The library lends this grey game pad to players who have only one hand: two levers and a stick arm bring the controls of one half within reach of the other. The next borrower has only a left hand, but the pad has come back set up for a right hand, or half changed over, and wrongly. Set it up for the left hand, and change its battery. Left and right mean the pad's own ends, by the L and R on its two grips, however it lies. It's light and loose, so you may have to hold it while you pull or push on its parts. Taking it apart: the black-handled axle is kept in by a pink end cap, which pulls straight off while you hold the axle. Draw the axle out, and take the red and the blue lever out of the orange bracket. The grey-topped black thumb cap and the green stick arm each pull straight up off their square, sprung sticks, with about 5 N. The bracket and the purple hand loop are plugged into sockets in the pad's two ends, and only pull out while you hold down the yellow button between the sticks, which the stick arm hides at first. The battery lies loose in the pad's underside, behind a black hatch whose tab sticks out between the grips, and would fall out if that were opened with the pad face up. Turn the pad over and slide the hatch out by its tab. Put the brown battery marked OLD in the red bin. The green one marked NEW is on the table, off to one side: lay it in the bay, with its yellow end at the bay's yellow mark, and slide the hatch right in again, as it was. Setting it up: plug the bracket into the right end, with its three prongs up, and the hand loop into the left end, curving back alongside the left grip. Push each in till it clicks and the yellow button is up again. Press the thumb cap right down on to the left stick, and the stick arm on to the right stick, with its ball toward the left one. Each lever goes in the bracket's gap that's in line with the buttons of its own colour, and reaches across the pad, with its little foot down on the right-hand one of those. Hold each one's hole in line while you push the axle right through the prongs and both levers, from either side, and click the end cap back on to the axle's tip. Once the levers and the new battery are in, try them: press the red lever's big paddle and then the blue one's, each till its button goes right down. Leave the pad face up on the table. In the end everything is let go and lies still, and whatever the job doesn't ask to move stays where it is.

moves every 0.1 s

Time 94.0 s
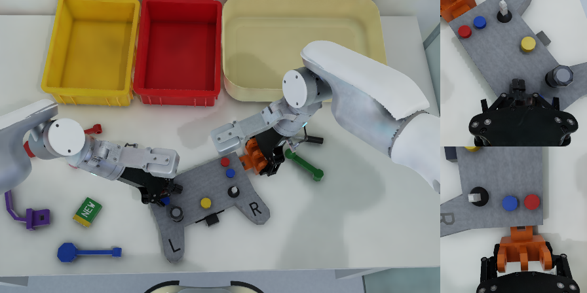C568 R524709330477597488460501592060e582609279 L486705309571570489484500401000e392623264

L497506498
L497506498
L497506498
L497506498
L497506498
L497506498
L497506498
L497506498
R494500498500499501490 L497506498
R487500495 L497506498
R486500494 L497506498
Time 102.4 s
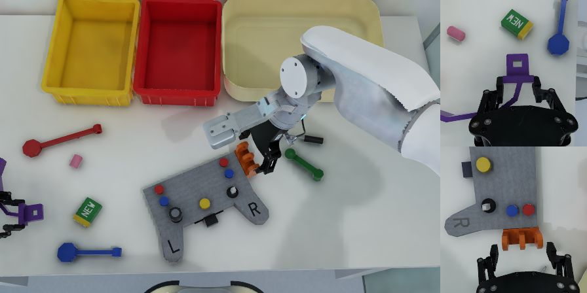C568 R520697328473596490462500593070e584601277 L412701296569571512518500402039e370618218

R500476497504522509500
R503479496504525511494
R502490494504525511494
R502497493504524510487
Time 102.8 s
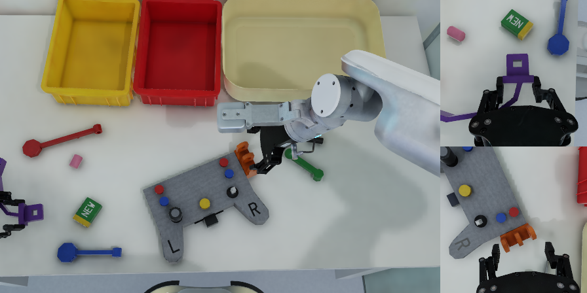C568 R520691328460591507495491599065e597600269 L412701296569571512517500402039e370618218

R501499492503522510490
R501501492503523511488e531525475
R502501492503524511492e529529474
R501502490502524511489
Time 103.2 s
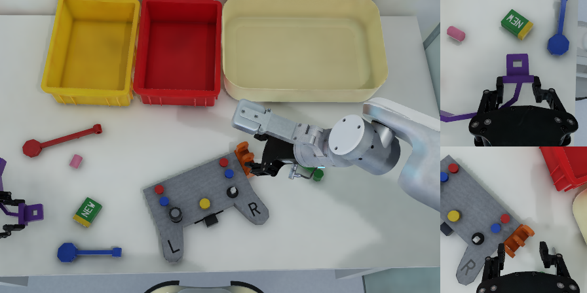C568 R521690326453583528532486594050e610608259 L412701296569571512517500402039e370618218

R501502491503524511492
R502502491503524511492
R502502491503524511495
R501504491503525511500
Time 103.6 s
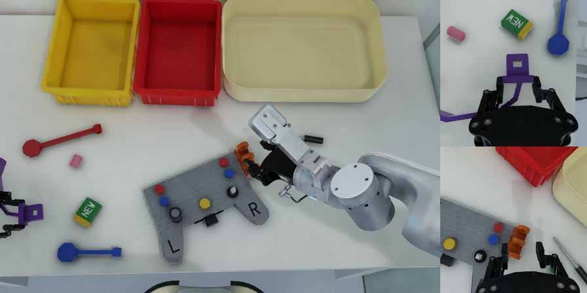C568 R522689325456572554570490571040e616617250 L412701296569571512517500402039e370618218

R501506490503524511500
R500509490502520509500
R501512492502518508500e498524499
R499515494501513506500e496523500
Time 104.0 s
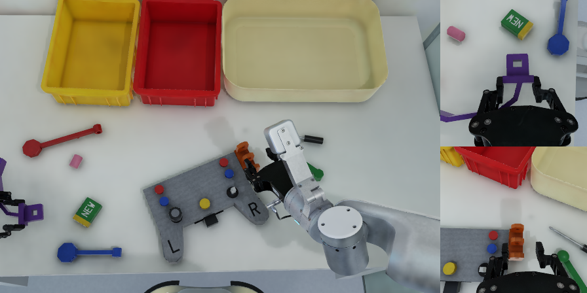C568 R523692323466563570589497546039e617625249 L412701296569571512517500402039e370618218

R498518493500509505500
R499510496500505502500
R500506497
R500502499
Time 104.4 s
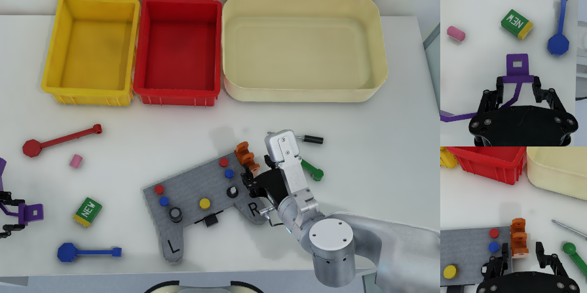C568 R523695321468562572591500541039e615629250 L412701296569571512517500402039e370618218

R500502499
R501502499
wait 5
R497509506500499502500
R494518512500498503500
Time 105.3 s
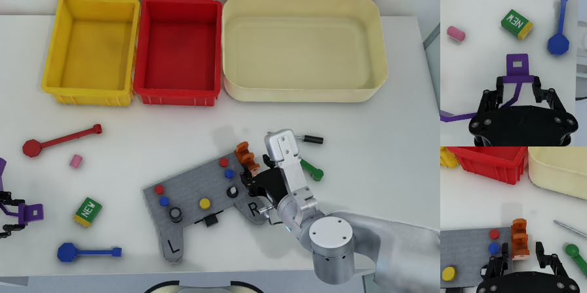C568 R522698323466561571591501542039e615630250 L412701296569571512517500402039e370618218

R494519513
R493516513
R493510510
R495507507
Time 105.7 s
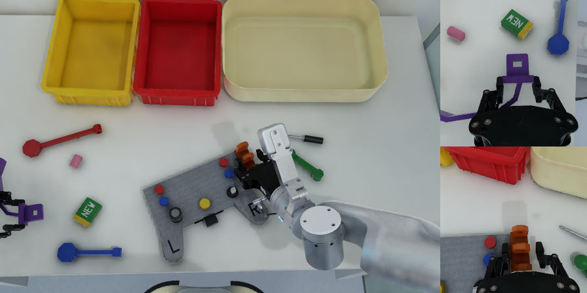C568 R520703328466562571591502542039e612632254 L412701296569571512517500402039e370618218

R497503504
R498501501
R498500500500500501461
R498500500500500501461
